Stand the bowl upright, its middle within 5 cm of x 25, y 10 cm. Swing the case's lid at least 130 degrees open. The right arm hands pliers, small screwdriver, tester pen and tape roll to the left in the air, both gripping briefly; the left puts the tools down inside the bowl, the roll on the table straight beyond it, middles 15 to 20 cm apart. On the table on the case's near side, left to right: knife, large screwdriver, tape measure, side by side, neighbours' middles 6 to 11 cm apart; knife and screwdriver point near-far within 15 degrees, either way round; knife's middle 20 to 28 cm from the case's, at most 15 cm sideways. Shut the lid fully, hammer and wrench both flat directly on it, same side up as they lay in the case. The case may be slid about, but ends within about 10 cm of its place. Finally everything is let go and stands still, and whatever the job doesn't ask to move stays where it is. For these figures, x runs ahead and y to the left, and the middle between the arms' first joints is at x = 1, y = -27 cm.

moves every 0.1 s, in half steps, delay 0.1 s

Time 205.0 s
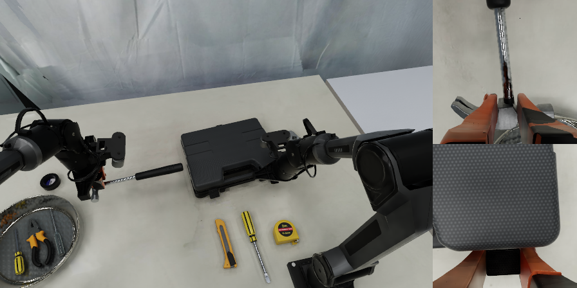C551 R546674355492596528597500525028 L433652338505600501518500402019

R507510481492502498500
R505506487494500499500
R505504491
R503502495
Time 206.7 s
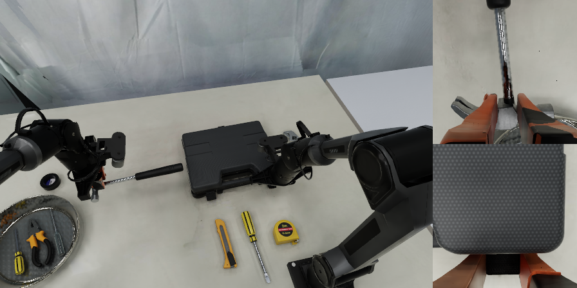C551 R545675352494597523597500523027 L433652338505600501518500402019

R479498510
R483498511
R485496512
R485496512
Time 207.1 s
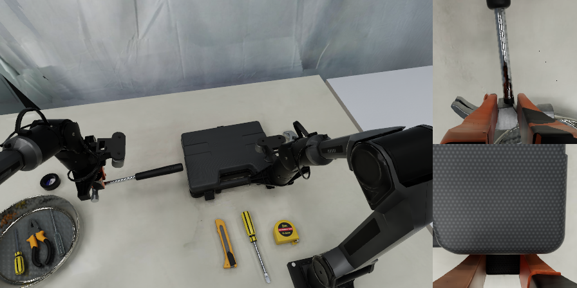C551 R544675352495597523597500522027 L433652338505600501518500402019

R485496512
R487498511
R488498510
R490496511
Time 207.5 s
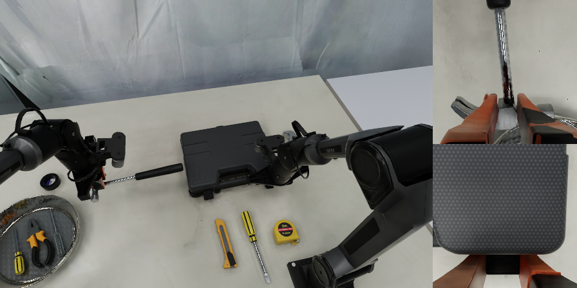C551 R543676352495597522597500523027 L433652338505600501518500402019

R491496509
R491496509
R493496510504498500515 L499500502
R494498508503498499515
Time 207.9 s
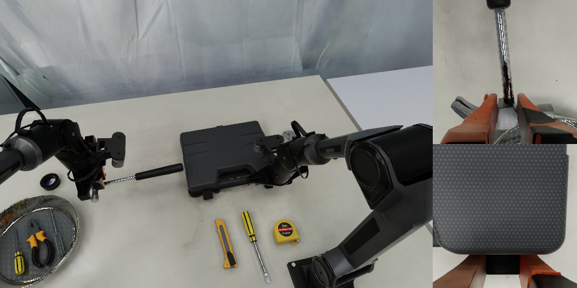C551 R543676352495597522597500523029 L433652338505600501518500402019

R495496509504500500509
R496492512
R499480506
R500468500
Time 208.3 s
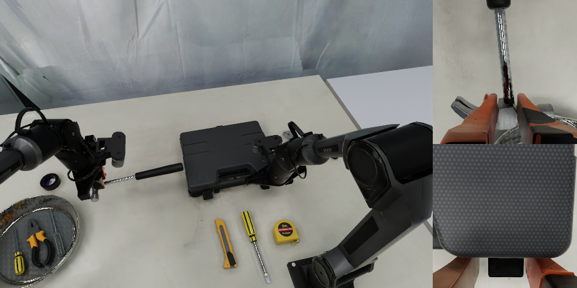C551 R542676352495597523597499524041 L433651338505600501518500402019

R505442494500498500500 L513500514
R507422490 L527498527503500499490
R505440489 L524500524
R512456508497492496500 L538500531
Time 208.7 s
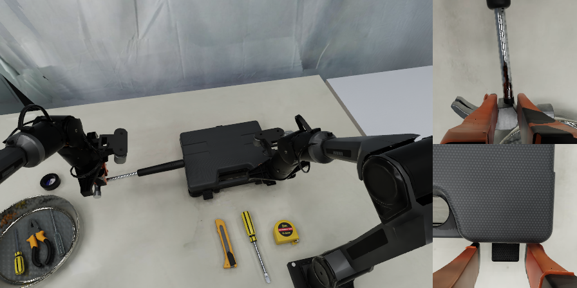C551 R542667352495597524597499525041 L434650341505600502519502402019

R520466526495486493500 L551500540501500498490
R526464541494480490500 L566498552504498497490
R521476529493486492500 L551500537
R525484531490484493500 L554502535
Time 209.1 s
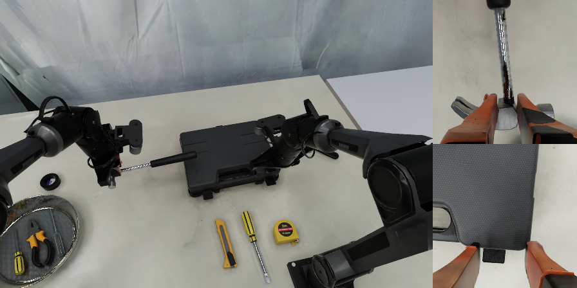C551 R544661358496597523594496533041 L442650347506600504518503402019

R530486538488480492500 L560504536503500499490
R534484551488474492500 L572504544
R528488537490480493500 L558504532
R531492536490478493500 L561504529504500497490
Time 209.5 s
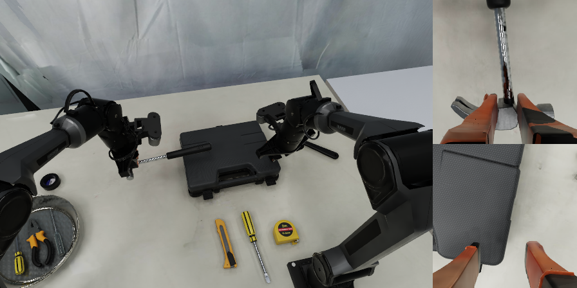C551 R548658366497598519590494543041 L452650354507600506518505402019

R536494539489478495500 L568504526
R545494548489474495500 L578506531505498496490
R536496534490480497500 L562506523
R538500531490478497500 L564506520504498497490
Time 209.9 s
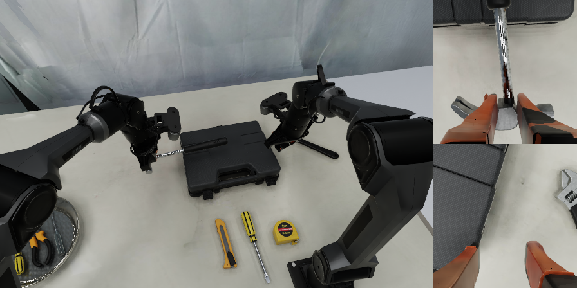C551 R554657374498599516584493554041 L463650358508599508518506402019

R542504533490476497500 L571508519504500497490
R551506542489472499500 L581508521505498496490
R539506529491478500500 L567508514
R544510529491476500500 L569510511
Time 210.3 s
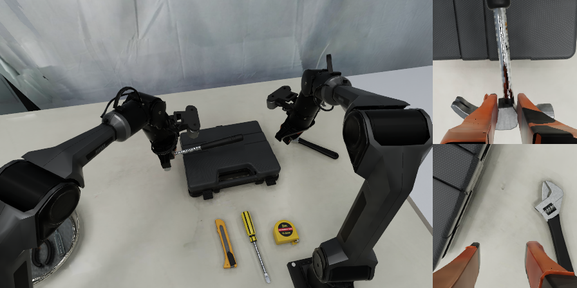C551 R560657382498599512576494565041 L475652362510599510519508402019

R552516531490472502500 L572514508504500497490
R559518535490470502500 L574514509
R543512522492478503500 L555510506
R536512514492480503500 L536514505501500498490
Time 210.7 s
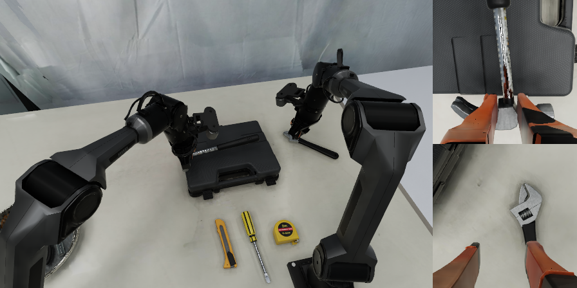C551 R568660389496600509565496575041 L486654363511599511519509402019

R530510511494482504500 L519518503498498499490
R533512510494484504500 L512520504497498501490
R530510507495486504500 L510518503
R525508504496488503500 L510514503497500501490
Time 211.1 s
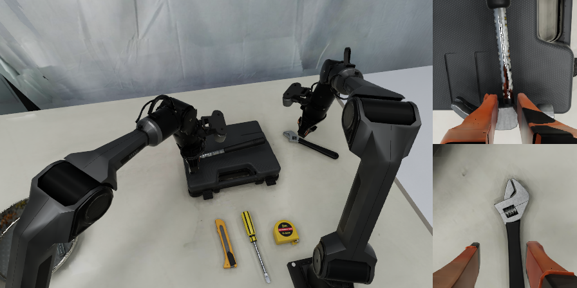C551 R573662392495600506558498582041 L489657363510599509519507402019

R519506503496490503500 L510510503
R513504500496492503500 L508506502
R512502499496494503500 L506508501499500502490
R511500497495496504500 L506512501
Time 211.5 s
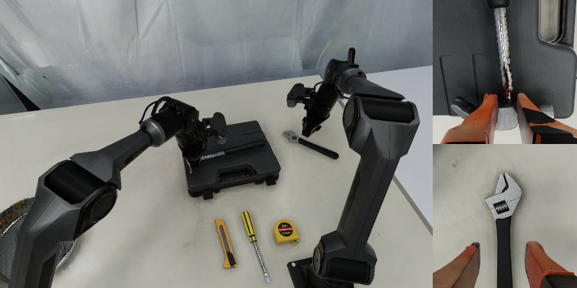C551 R576664394494600506553498585041 L490659363509599508519506402019

R511500497495496504500 L506516501
R509500496 L504514500499500502490
R505500494 L504508502
R502500492 L504504502
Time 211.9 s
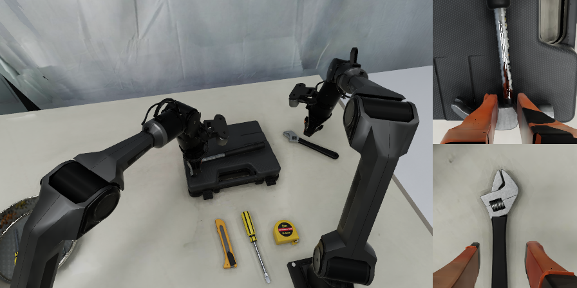C551 R578664395494600505551499586041 L490661363508599507519505402019

R502498492 L504506502
R502498492 L504504502
R502498492 L504504502
R501498494 L504504502
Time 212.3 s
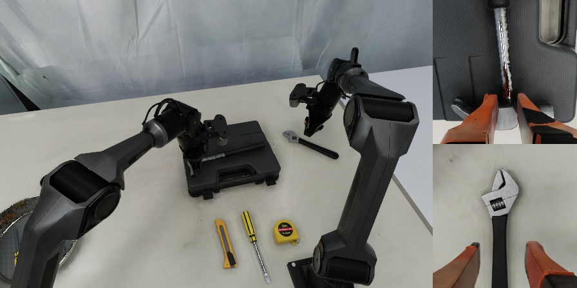C551 R578664395493600504551500586041 L490661363508599507519505402019

R500500496 L502504501501500498514
L502504501501500498514
L502504501501500498512
L499504497
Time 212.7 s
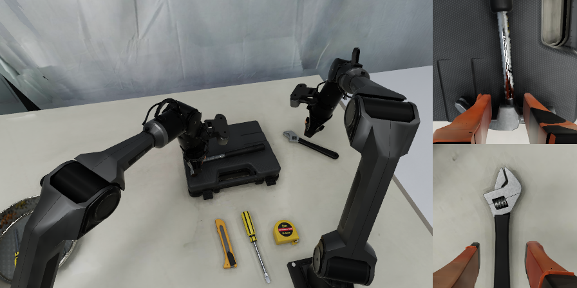C551 R578664394492600504551501586041 L490661364509599508519506402031

L497504496
L498504495
L498504495
L497504496
hold
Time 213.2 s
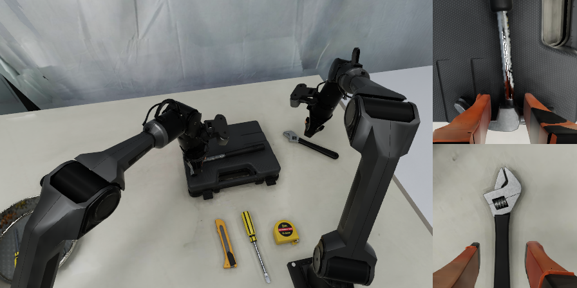C551 R578664394492600504551501586041 L490661363509599508519506402032

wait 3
R500512500 L502486501503500499500
R500524500 L502474501504500497500
R498542499500502500500 L502460501506500496500
R497552501 L500456500507500495500
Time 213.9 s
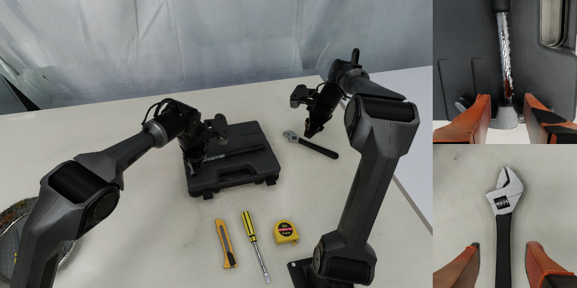C551 R578665394492600503551501586041 L490659363510599509519507402032

R496554503 L498460499507500495500
R497542505 L498472499
R497534505 L500484500
R495530504 L500492500
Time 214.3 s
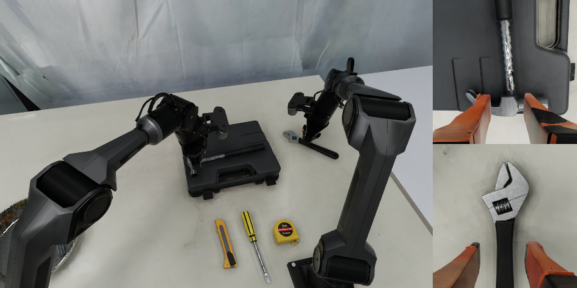C551 R578672393492600503552502585041 L491653363512599512519509402032

R494528504 L500494500
R495528502 L500494500
R495526502 L500494500
R494524504 L500494500
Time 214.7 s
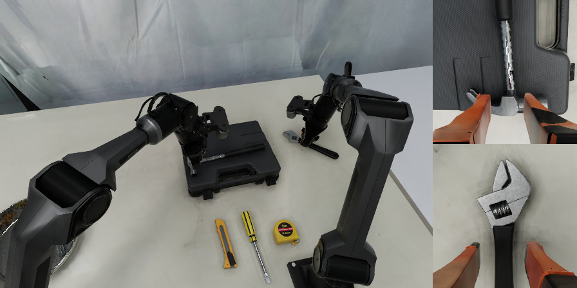C551 R578676393492600503552502585041 L491653363512599512519510402032

R494524504 L500494500
R494518504 L500496500
R493514501 L500496500
R493510501
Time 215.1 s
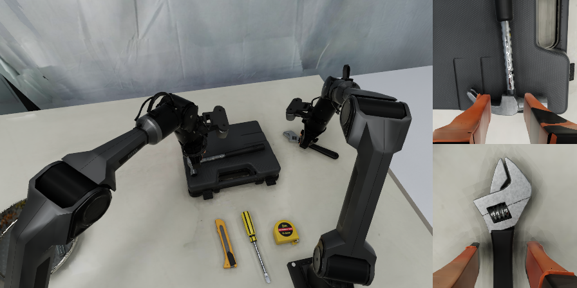C551 R578678394492600503553502585041 L491653363512598512519510402032

R493508501
R493508501
R493508501
R495506502501500498460
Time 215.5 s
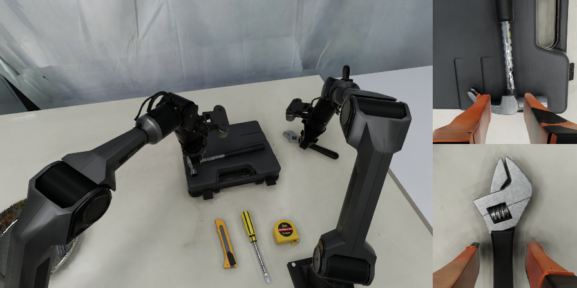C551 R578679394492600503553501585041 L491652363512598512519510402032

R497504501501500498460
R497502501500500500473
R500502500498500499479
R500502500498500499479
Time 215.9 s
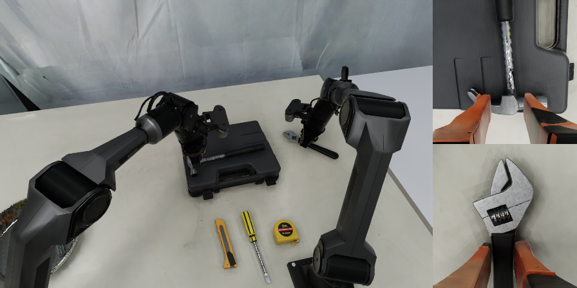C551 R577679394492600503552501585022 L491652363512598512519510402032

R500500500498500499479
hold
hold
hold
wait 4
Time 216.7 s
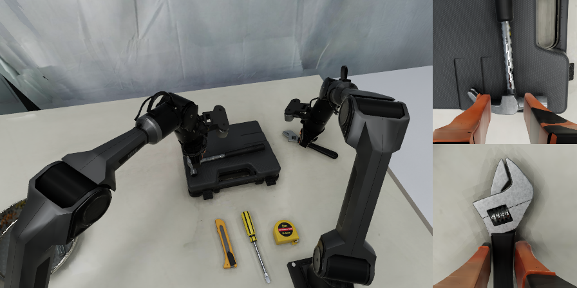C551 R577679394492600503552501585022 L491652363512598512519510402032

R502494501 L484490501501496498500
R500488500 L466482501502492496500
R500470500503500499490 L445472498501486494500
R501452498 L428466499501482494500
R501434498 L420464499502478492500
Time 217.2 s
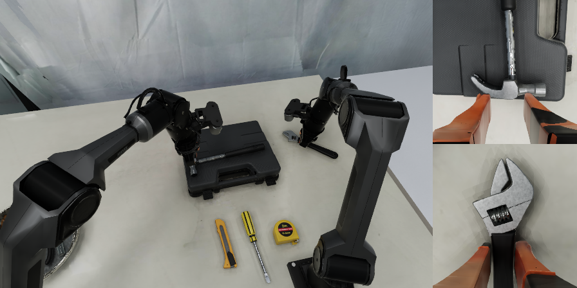C551 R577679394493600502552502585022 L485648362513598513524509403032

R503436504506500501490 L442474499501484494500
R497426510510500498490 L444476496501484494500
R492420512512498499490 L437476490501484494500
R490410511512496499490 L427472485502480492500
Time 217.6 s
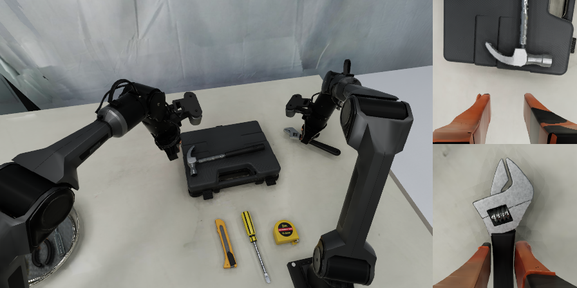C551 R576673393493600502552502585022 L475642362515598514533509406032

R491422509510496498490 L442478490502484492500
R471434512510488498490 L442480486502484492500
R450442515509482500490 L437480479502482492500
R431444516511476501490 L426476473502478492500
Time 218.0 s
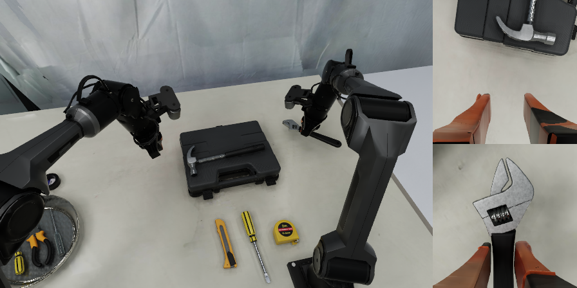C551 R573665394493600504549500587022 L464637359518597516542508410032

R445450515511480501490 L443482484503482495500
R439452514511478501490 L444484478503482495500
R430454514511476501490 L440486472502480492500
R418452514511472501490 L430482462502478492500
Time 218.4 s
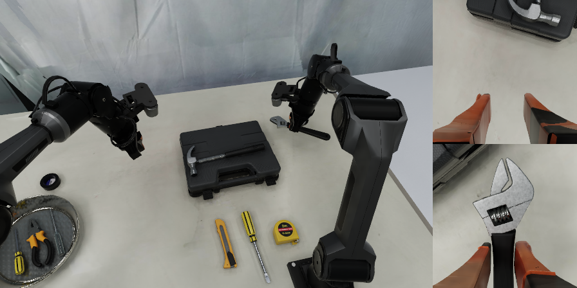C551 R563661396493600504538499592022 L454633355519596519551507414032

R434456511511476501490 L445486472504482493500
R431460507510476503490 L447490468504482493500
R428464504510474503490 L446492461504480493500
R418462503510470503490 L437492452504476493500
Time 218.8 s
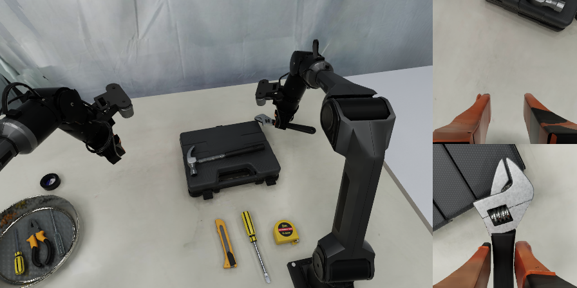C551 R552659397492600505526497597022 L444629349521595523561506421032

R433464504510476503490 L451494464504480493500
R428470499510476503490 L453498460504478493500
R423474496509474505490 L451500450505476491500
R415476495509472505490 L445500440505472491500
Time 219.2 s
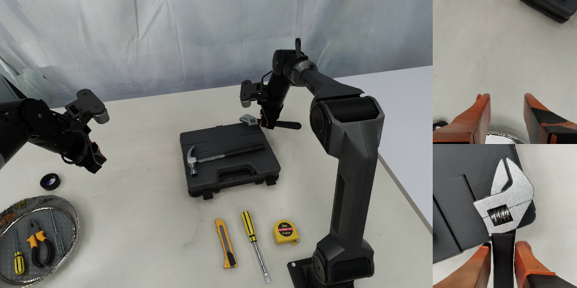C551 R540658396492599506512495599022 L436627341521594527570505428032

R431476498509476505490 L458502456504478493500
R429480495509476505490 L463506454504478493500
R424484490509476505490 L462512447505476494500
R416486488509472505490 L457514435506472492500
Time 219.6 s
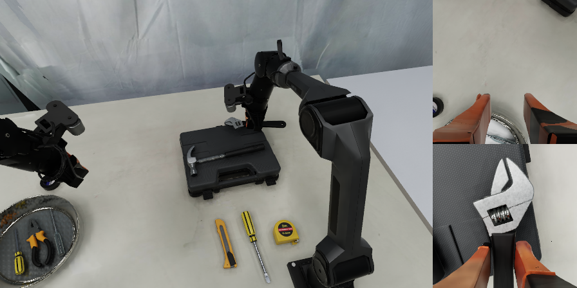C551 R528657394490599506498494600022 L428626332521592532578503438032

R431484494511478505490 L467512451505478494500
R432490492509478505490 L470516449506476492500
R430496491509478505490 L472522441506472492500
R435498491506478505490 L472524441506472492500
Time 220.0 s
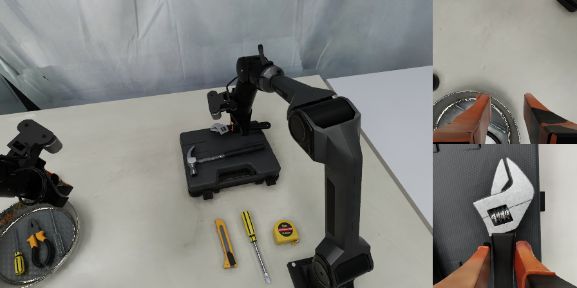C551 R517659391490599505486493599022 L423628322520591537586502449032

R451508495501484503490 L480520456505478494500
R470516502497490501490 L485516472505484496500
R486512506 L491512486503492499500
R495506506 L496510495
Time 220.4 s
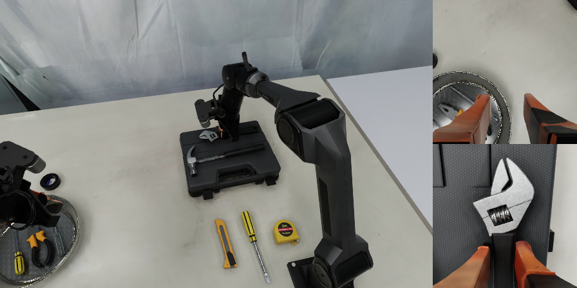C551 R510663389490599503478495597022 L420630314519589542591500459032

R495500504 L496508500
R495498504 L496506503
R495498504 L496506503
R495500504 L496506503
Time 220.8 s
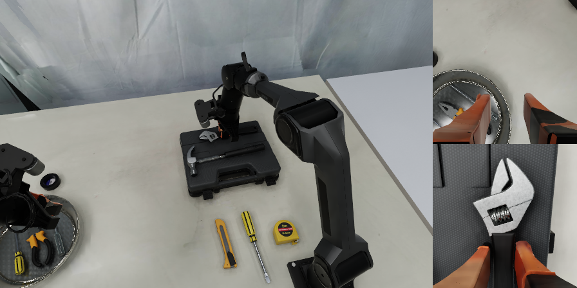C551 R510664390490600502477496597022 L420630313518589542591500459032

R495498504 L496506503
R497498505 L497504501
R496498503501498503515 L497504501
R496498503501498503515
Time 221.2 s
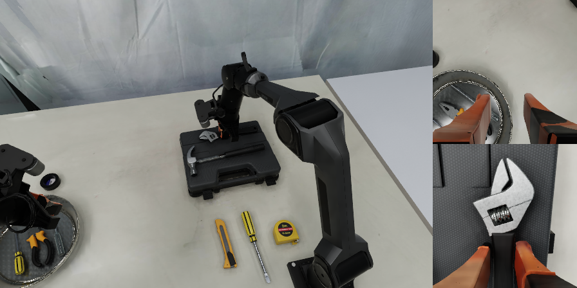C551 R510664390490599502477495597022 L419630314518588543592501460032

R498500504502500501512
R501496503
R502494501
R502494501
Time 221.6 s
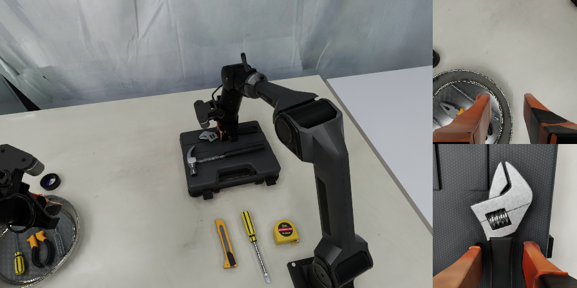C551 R509664390489599503476495597035 L419630314518588543592501460032

R502496501
R502496501
R503482499504500502500
R502468501505500503500
R506442492511502505500
R511426483512506506500
R520424465510512507500
R528430454508516506500
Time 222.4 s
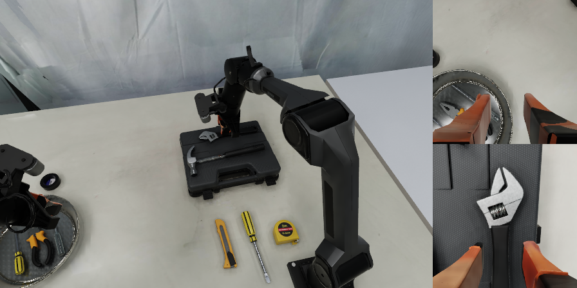C551 R509655389486599509478488597035 L419630314518588543592501460032

R535438446506520505500
R526460459503514504500
R529466456503516504500
R533466449503518504500
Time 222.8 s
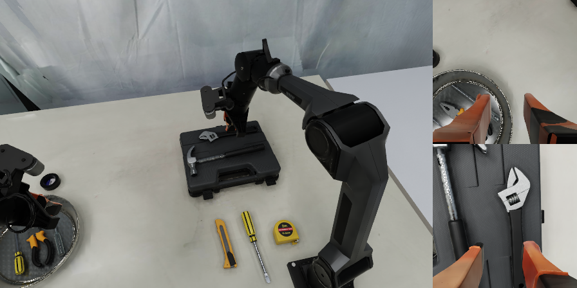C551 R513645382484598514487484598035 L419630314518588543592501460032

R539460437504520505500
R531468453504516505500
R533474449504516505500
R534480448503516504500
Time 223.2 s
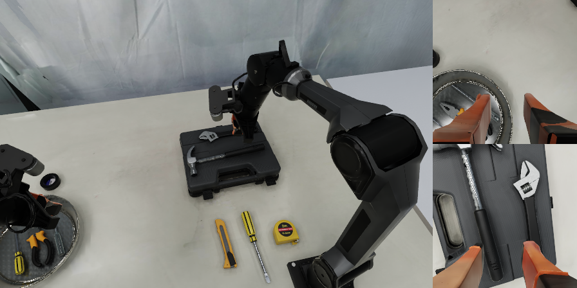C551 R518638373482597518496481598035 L419630314518588543592501460032

R535480446503516504500
R531482453503516504500
R525488464503512504500
R523494469503510504500
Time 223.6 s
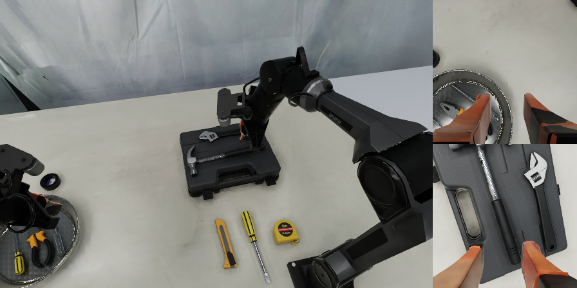C551 R522634365481596521504480598035 L419630314518588543592501460032

R520498474502508501500
R518500478502508501500
R516500481502508501500
R515500483502506501500
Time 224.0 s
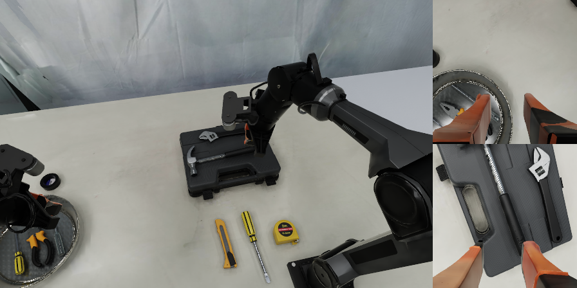C551 R524633361481595523509478597035 L419630314518588543592501460032

R513500484500506500500
R514500482500506500500
R512502486
R510504489
